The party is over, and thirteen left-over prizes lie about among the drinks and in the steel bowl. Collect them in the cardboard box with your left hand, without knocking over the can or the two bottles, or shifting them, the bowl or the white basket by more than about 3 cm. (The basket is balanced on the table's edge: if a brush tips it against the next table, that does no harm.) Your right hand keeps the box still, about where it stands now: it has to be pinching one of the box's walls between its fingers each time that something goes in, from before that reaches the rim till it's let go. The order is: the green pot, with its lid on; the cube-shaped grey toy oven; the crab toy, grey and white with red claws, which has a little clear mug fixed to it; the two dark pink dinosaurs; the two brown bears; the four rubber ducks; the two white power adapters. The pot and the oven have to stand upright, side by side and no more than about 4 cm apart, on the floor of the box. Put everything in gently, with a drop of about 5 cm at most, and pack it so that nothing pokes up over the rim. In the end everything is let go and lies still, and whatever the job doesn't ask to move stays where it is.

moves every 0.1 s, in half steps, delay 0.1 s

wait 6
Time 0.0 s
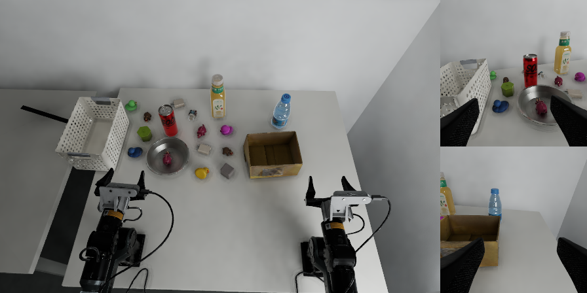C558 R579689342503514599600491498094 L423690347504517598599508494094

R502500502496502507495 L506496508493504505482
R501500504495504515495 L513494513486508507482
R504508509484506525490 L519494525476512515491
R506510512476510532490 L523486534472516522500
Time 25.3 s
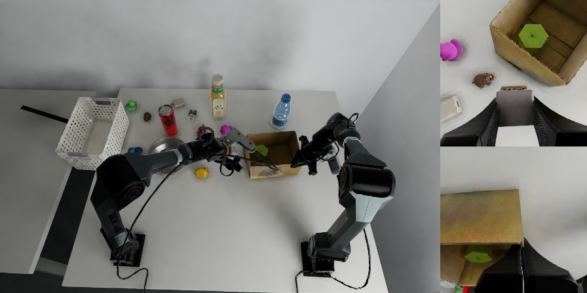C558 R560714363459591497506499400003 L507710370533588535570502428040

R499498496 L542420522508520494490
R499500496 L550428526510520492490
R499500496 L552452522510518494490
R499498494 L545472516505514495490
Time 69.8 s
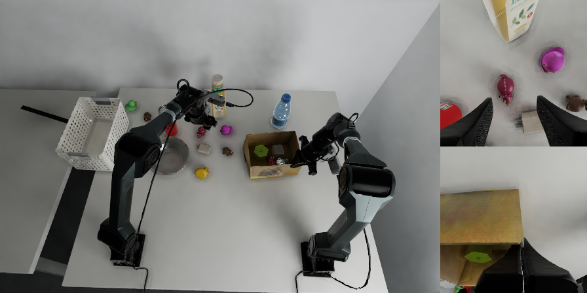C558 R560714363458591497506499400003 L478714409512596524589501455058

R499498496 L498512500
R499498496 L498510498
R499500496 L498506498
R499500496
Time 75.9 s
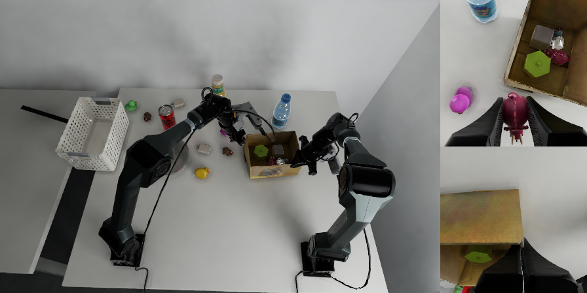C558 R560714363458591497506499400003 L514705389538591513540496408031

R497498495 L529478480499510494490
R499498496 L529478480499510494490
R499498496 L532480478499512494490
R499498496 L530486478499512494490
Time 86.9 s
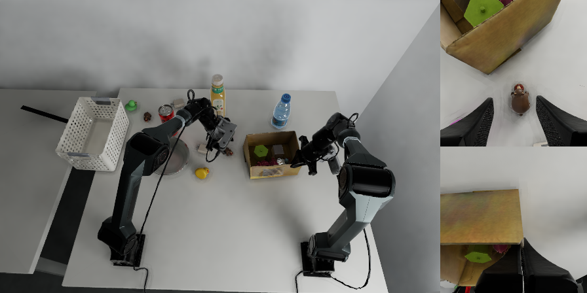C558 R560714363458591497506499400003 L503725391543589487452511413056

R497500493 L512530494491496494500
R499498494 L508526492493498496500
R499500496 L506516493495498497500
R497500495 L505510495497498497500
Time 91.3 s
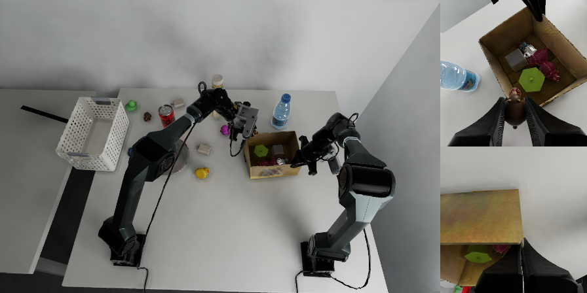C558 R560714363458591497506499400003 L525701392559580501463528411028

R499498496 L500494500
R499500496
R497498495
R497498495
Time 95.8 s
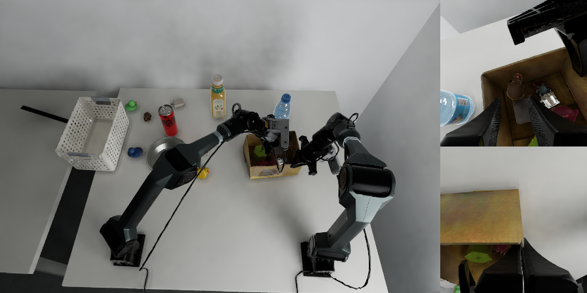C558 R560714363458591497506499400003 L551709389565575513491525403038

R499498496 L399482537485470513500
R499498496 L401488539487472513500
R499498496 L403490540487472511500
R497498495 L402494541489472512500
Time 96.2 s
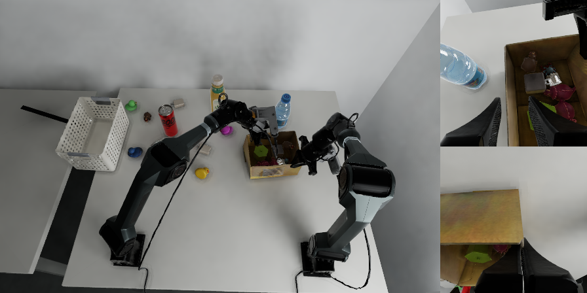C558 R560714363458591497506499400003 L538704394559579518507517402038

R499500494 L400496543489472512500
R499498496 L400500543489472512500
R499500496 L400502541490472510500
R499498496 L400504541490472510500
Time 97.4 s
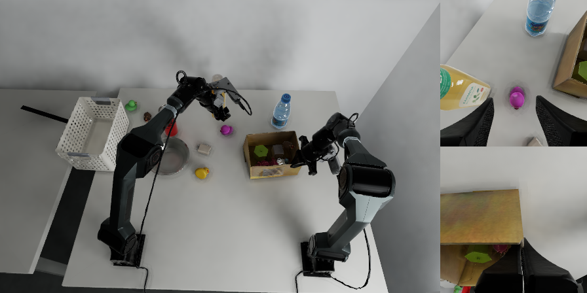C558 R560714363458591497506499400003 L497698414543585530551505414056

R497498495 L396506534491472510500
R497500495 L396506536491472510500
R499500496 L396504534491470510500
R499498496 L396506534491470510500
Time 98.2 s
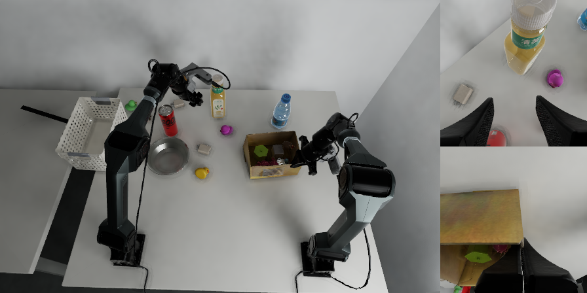C558 R560714363458591497506499400003 L470694425530588536575501434056

R499498496 L389528526487470511500
R499498496 L390528524489470512500
R499498496 L388528522489468512500
R499500496 L389530520489468512500
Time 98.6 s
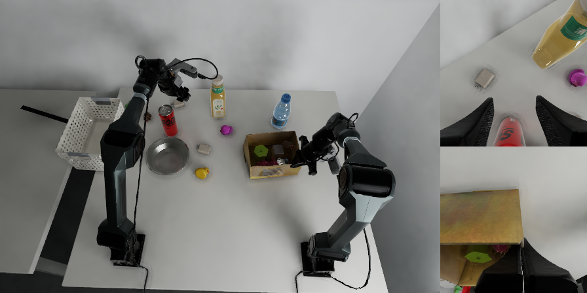C558 R560714363458591497506499400003 L456695430523590537585500447056

R499500496 L387530518487468511500
R499498496 L386532515487466511500
R499498496 L386534513489466512500
R499500496 L385540511489464514500
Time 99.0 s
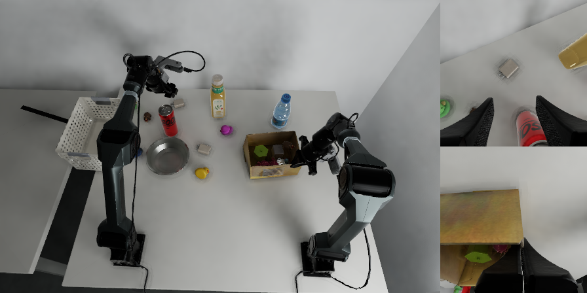C558 R560714363458591497506499400003 L441696434515591538593500462056

R497500495 L387544509489464514500
R499498496 L390554504488460516500
R499500496 L398558499486462517500
R499500496 L419550496488470516500
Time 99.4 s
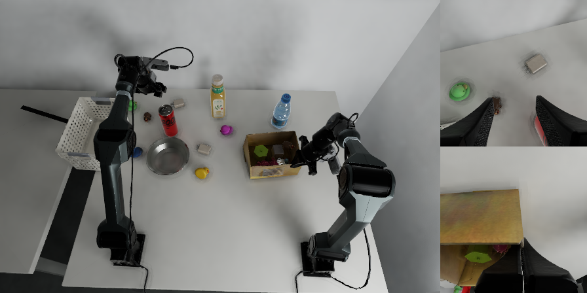C558 R560714363458591497506499400003 L429699436507592538598502478056

R499498494 L434554491488474516500
R499498494 L444552485488476516500
R497500495 L448552484488478516500
R499500496 L453548483488480516500
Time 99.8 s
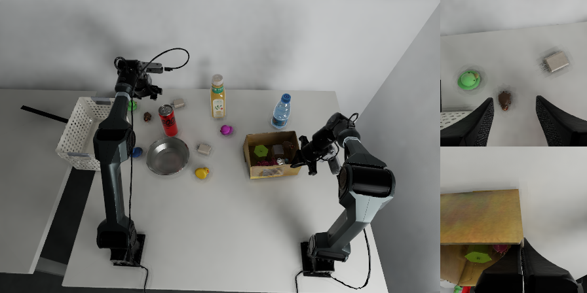C558 R560714363458591497506499400003 L422706435498594535600504494056

R499498496 L456542484488484516500
R499498496 L460536485491488514500
R497500493 L465536484491490514500
R499500496 L467536482489492514500
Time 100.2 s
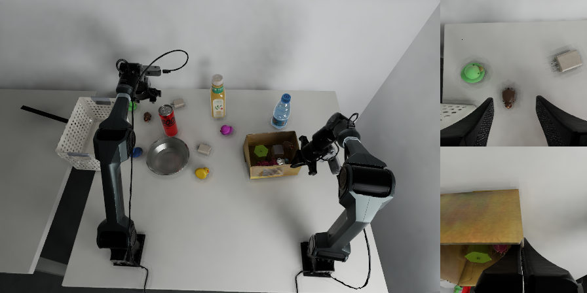C558 R560714363458591497506499400003 L419708434494594533600506501056

R499500496 L468532480489492514500
R499498496 L469530481489492514500
R499498496 L472530479489492514500
R497498495 L473524484491496514500
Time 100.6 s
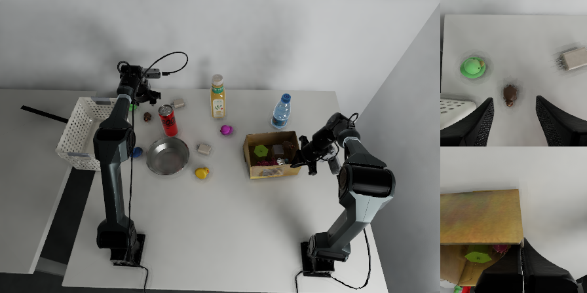C558 R560714363458591497506499400003 L418712433492595530600507506056

R497500495 L474522486491498512500
R499500496 L474518488493500513500
R499500496 L474516488493500513500
R499498496 L474516488493500513500
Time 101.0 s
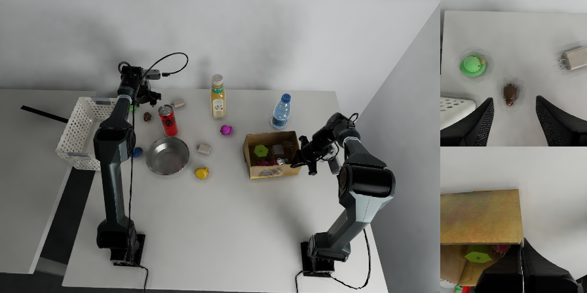C558 R560714363458591497506499400003 L418713433491595530600507507056

R499498496 L474514486493500513500
R499500496 L478512489493500511500
R497500495 L485506493496498507500
R499498496 L491502496
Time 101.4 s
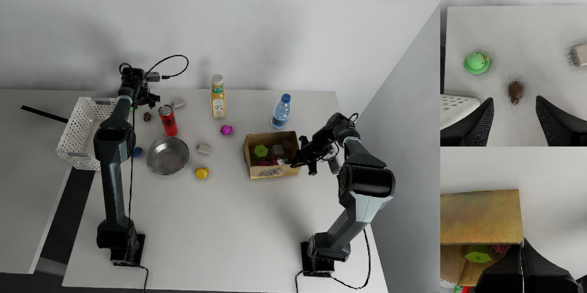C558 R560714363458591497506499400003 L416714432488595528599511506056

R499498496 L495502497
R499498496 L499502496
R497498495
R499498496
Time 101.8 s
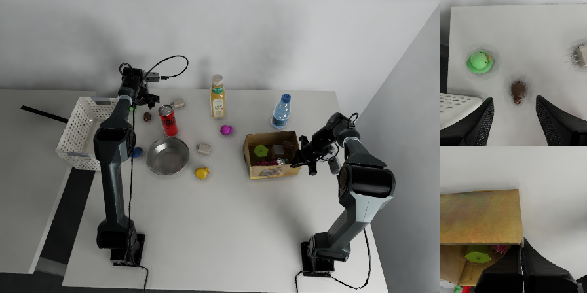C558 R560714363458591497506499400003 L415714431486595527599512507056

R499500496
R499500496
R497498495
R499498496
R499500496
R497500495
R499500496
R499498496
R499498496
R497500495
R499500496
R499498496
R499498496 L507516506496506501500
R499500496 L514532511493510503500
R499498496 L511548517495512505500
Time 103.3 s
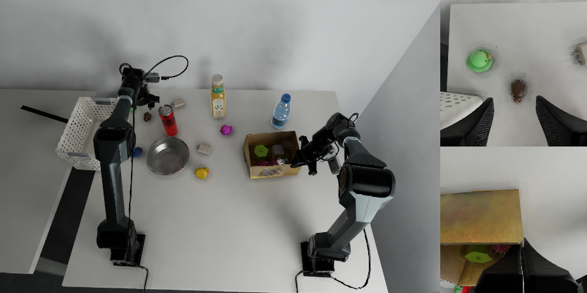C558 R560714363458591497506499400003 L415715431486595526599513507056

R499498496 L504562519494514507500
R499500496 L496564520494512507500
R499500496 L489558520497510505500
R499498496 L494548517498508502500
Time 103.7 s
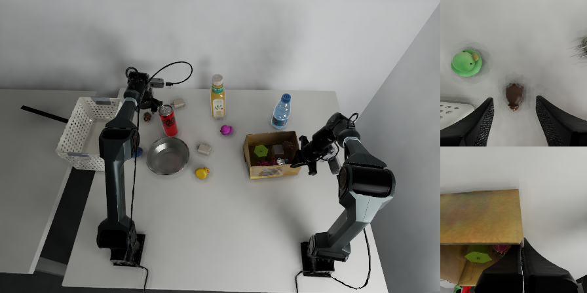C558 R560714363458591497506499400003 L416723432485596523599515500056

R499498496 L497542514498506498500
R497498495 L498536508497502493500
R499500496 L499532504496500491500
R499500494 L500524502496500491500
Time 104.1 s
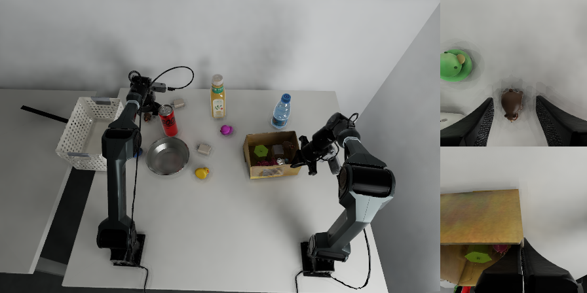C558 R560714363458591497506499400003 L416729433486597521599515497056

R499498496 L496520501495500493500
R499500496 L494514501495500495460
R499500496 L494510501497500497460
R499498496 L496508499497500497460
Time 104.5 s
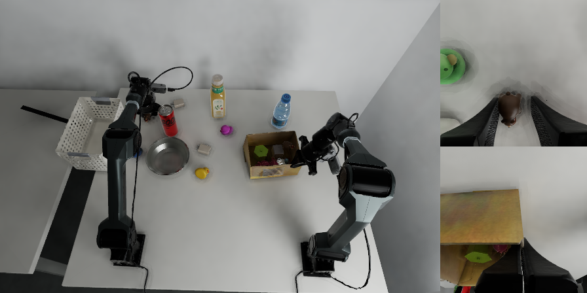C558 R560714363458591497506499400003 L417731433488597519599513496035

R499498496 L496508499498498498473
R497500495 L496508499498500498474
R497498495 L496508499498500498474
R499500496 L500502502501500496490
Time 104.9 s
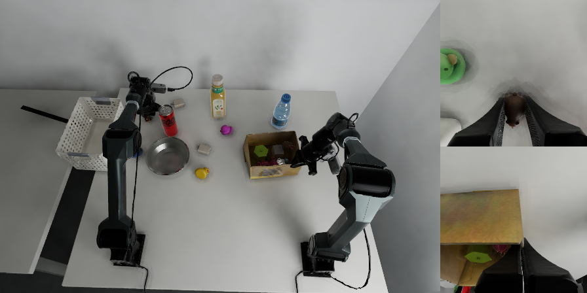C558 R560714363458591497506499400003 L416731433488598519599512496028

R499498496 L501494504
R499498496 L508474512506502493490
R497500495 L513456517510506492490
R499500496 L519436523517508489490
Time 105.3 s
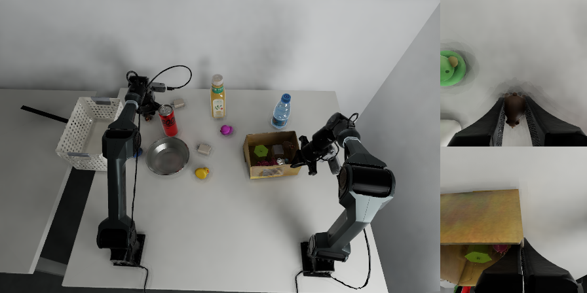C558 R560714363458591497506499400003 L417730434491598520599510496028

R499498496 L523420526521510490490
R499500496 L530402529525512489490
R499500496 L536394533529514490490
R499498496 L546398525527516490490
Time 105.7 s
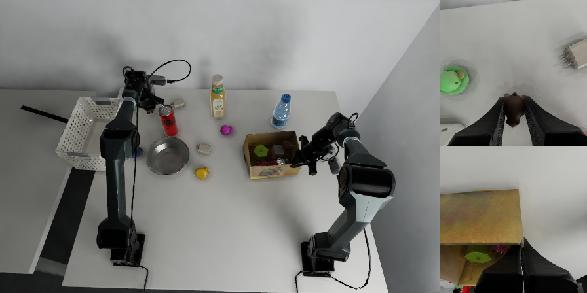C558 R560714363458591497506499400003 L420721437497596528600505492028

R499498496 L555402521525518491490
R499498496 L568412515522520493490
R499498496 L584418509520522494490
R497500495 L595428499517524496490
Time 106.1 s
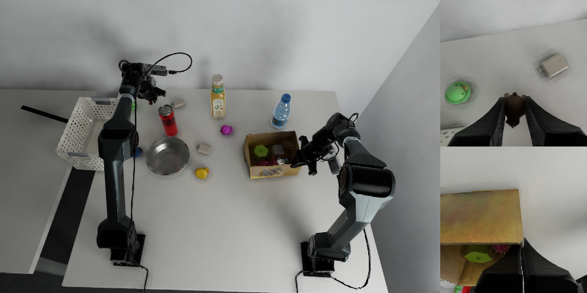C558 R560714363458591497506499400003 L426710440503593536599503484028

R497498495 L598436493515526495490
R499498496 L599446488511526496490
R499500496 L600456484509526496490
R497500493 L599466477507524497490
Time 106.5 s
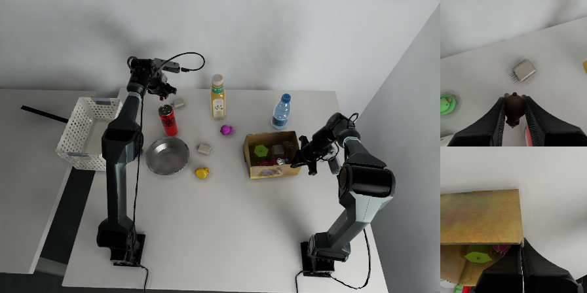C558 R560714363458591497506499400003 L440702438508591540596503471028

R499498496 L600468475507524497490
R499500496 L600470474505524497490
R499498496 L598472473505524497490
R499498496 L599474469505524497490
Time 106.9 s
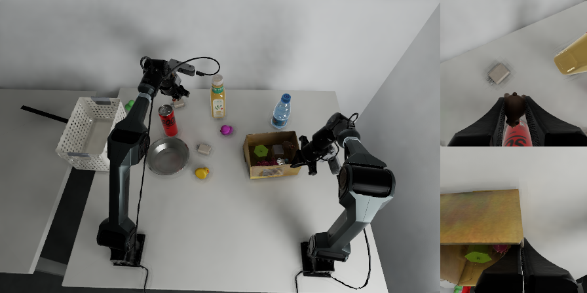C558 R560714363458591497506499400003 L454700434513592538591504460028

R499500496 L600474467507526495490
R499500496 L598476465505526495490
R499498496 L598478465505526495490
R499498496 L598480467507524495490
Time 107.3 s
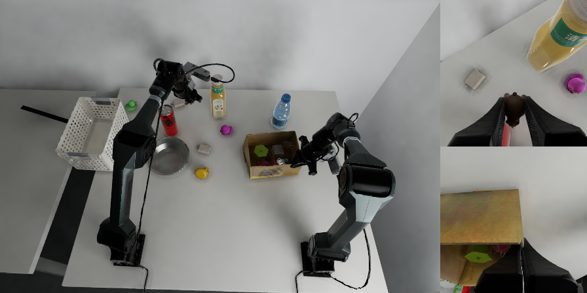C558 R560714363458591497506499400003 L467698428517592535585504448028

R499500496 L597482462505524497490
R499500496 L597482460505524495490
R499498496 L597482460507524495490
R497498495 L596482458507524495490
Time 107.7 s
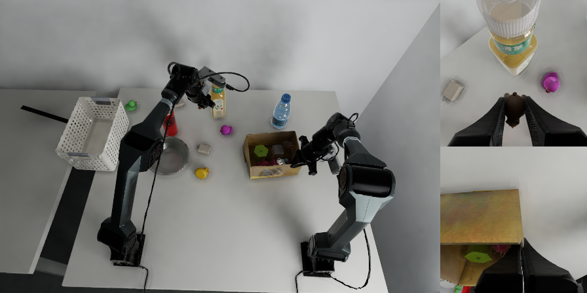C558 R560714363458591497506499400003 L479698423520592533579505439028

R497500495 L596484458507524495490
R499500496 L595486460507526495490
R499498496 L595488460509524496490
R497498495 L595490460509524496490
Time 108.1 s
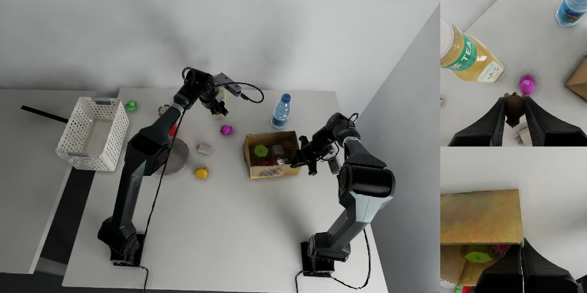C558 R560714363458591497506499400003 L493698416524592531570506429028

R497500495 L595492460510524494490
R499500496 L593494462510524494490
R499498496 L585498468510522494490
R499498496 L571498477510518494490
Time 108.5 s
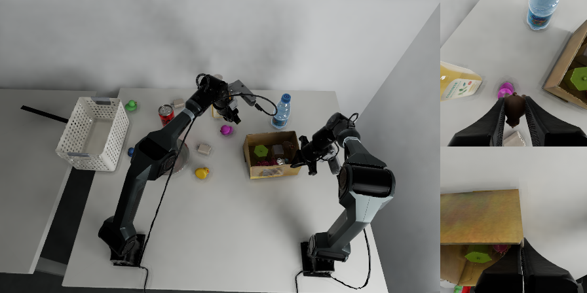C558 R560714363458591497506499400003 L507698407528592529559507420028

R499498496 L562498481510514494490
R499498496 L555494486510512494490
R499500496 L550494487508510494490
R499500496 L545494490508510494490
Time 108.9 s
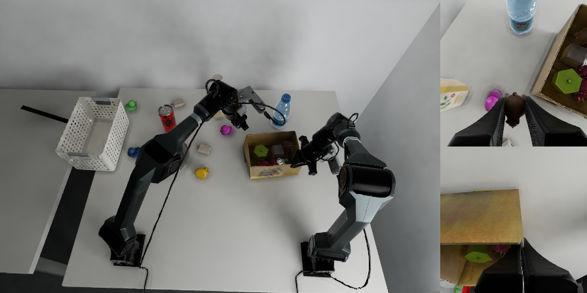C558 R560714363458591497506499400003 L514699403530591528553508416028

R499498496 L539494492508508494490
R499500496 L534492495508508494490
R497500495 L534492495508506494490
R499500496 L534494495508506494490
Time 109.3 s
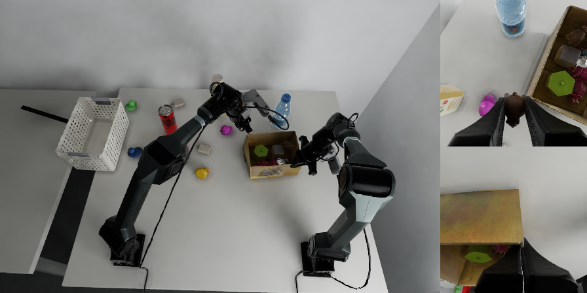C558 R560714363458591497506499400003 L517700401530591527550509414028

R499500496 L534494493508506494490
R499498496 L534494495506506493490
R499498496 L529494498506504493490
R499498496 L522492501506504493490
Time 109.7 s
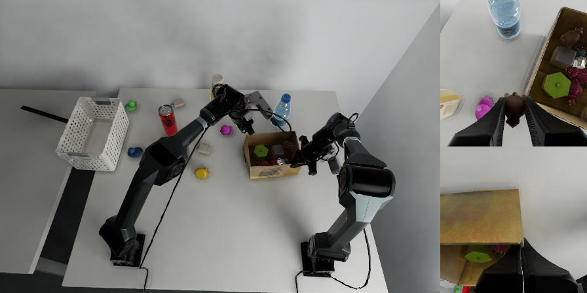C558 R560714363458591497506499400003 L519700399531591527548509413028

R499500496 L520490501506504493490
R497498495 L520490502506502493490
R499498496 L520490502506502493490
R499500496 L520490502506502493490
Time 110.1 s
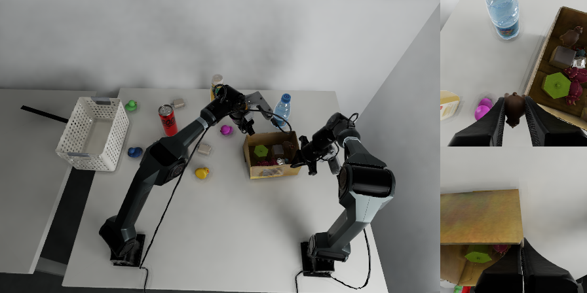C558 R560714363458591497506499400003 L520700399531591527547510413028

R499500496 L516492502503502495490
R499498496 L512494501
R499498496 L506496501
R499498496 L504498499
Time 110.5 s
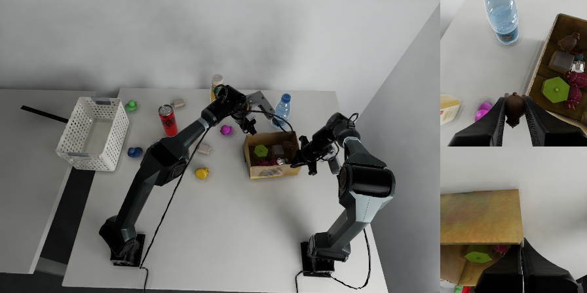C558 R560714363458591497506499400003 L522699400533590529547510412028

R499500496
R497500493
R499498496
R499500496
R497500495
R497498495
R499500496
R499500496
R499498496
R499498496
R499500496
R499500496
R499498496
R499498496
R497498495
R499498496 L516504493502506498490
R499498496 L532508485504512499490
R499498496 L553516473507522497490
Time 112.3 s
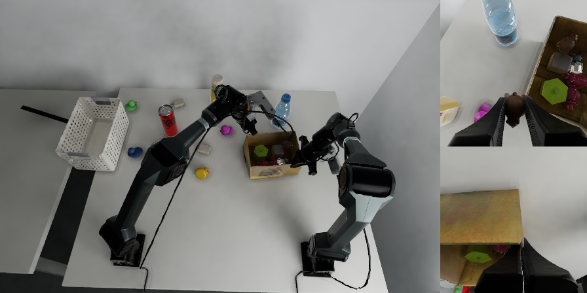C558 R560714363458591497506499400003 L523699399534590528546511412027

R499498496 L567522466506526499490
R497500495 L570526463509528498490
R497500495 L568526464509528498490
R499500496 L562524469509526498490
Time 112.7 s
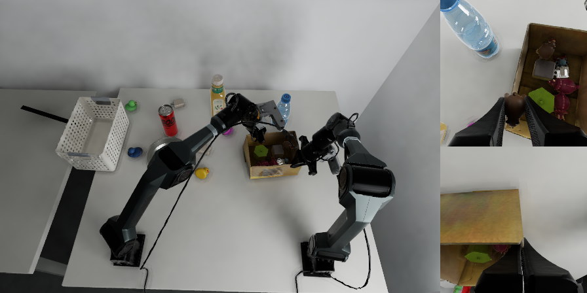C558 R560714363458591497506499400003 L534703394539588526532513406027

R499500496 L557526474509524498490
R499498496 L551528485509524498490
R499500496 L545526492511522496490
R499498496 L536526502511520496490
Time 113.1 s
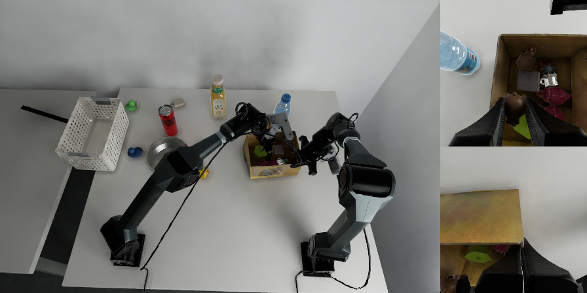C558 R560714363458591497506499400003 L543709389542588523518517403027

R499498496 L529524507511518498490
R497498495 L519522508508516500490
R499500494 L510520509506514501490
R499500496 L505510507506512501490
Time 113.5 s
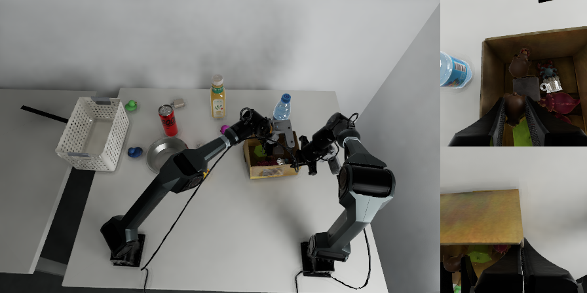C558 R560714363458591497506499400003 L546716389544587522508521402027

R499498496 L501504506506510499490
R499498496 L499496506504506499490
R499500496 L499492506
R499500496 L498486508501500496514
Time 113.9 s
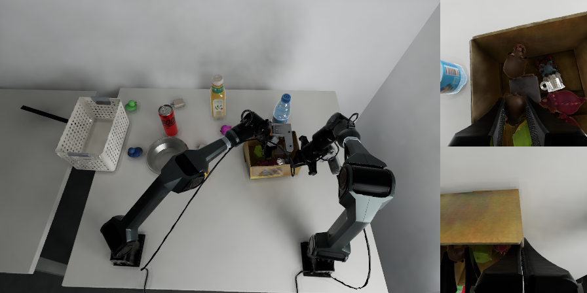C558 R560714363458591497506499400003 L547719389544588521501523403027

R499498496 L499486506501500496512
R499498496 L499486506501498496509
R497500495 L496486507
R497498495 L497488505
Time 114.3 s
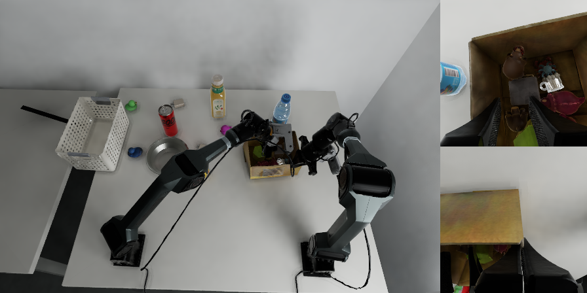C558 R560714363458591497506499400003 L547719389544587521500523403038

R499498496 L497488503
R499498496 L491486502500494500500
R497498495 L485486503499490504500
R499500496 L469482499498482508500
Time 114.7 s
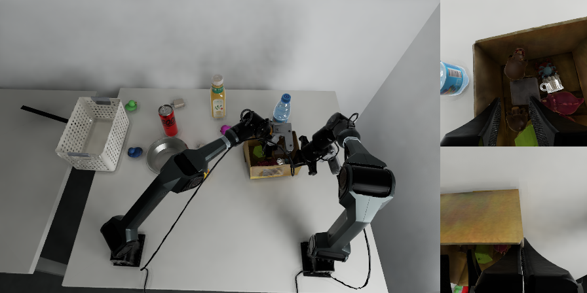C558 R560714363458591497506499400003 L547717389545587522502523403038

R499500496 L456478494495476513500
R499498496 L440468495493468513500
R499498496 L429462498489462512500
R499500496 L420466511490460510500
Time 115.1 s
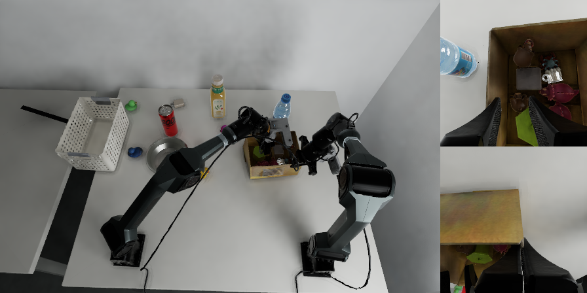C558 R560714363458591497506499400003 L541712389538589525515521403038

R499500496 L415470522492458508500
R499498496 L410480535492460508500
R499498496 L406488542494460509500
R497500495 L406496544494464509500
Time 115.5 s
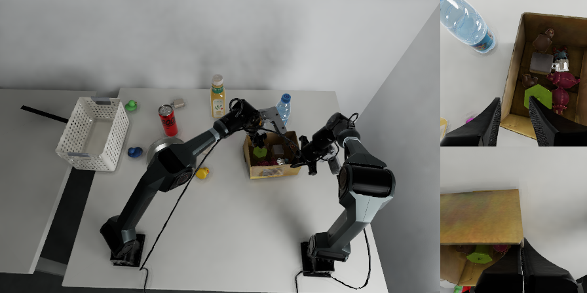C558 R560714363458591497506499400003 L530704392532590529535517408038

R499500496 L406500544494464509500
R499500496 L408502545494466509500
R499498496 L406504544494466509500
R499498496 L406506542494466509500
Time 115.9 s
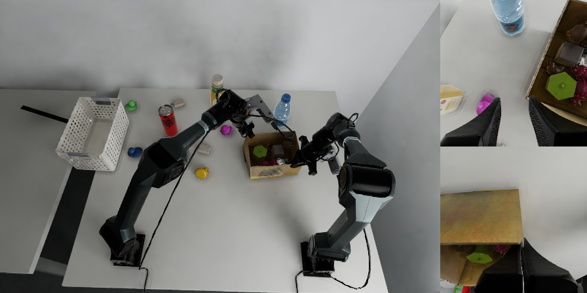C558 R560714363458591497506499400003 L518702399527591532550515415038

R499498496 L406508542494468509500
R499500496 L404508542494468509500
R499500496 L405508540494468509500
R499498496 L405510540494466509536
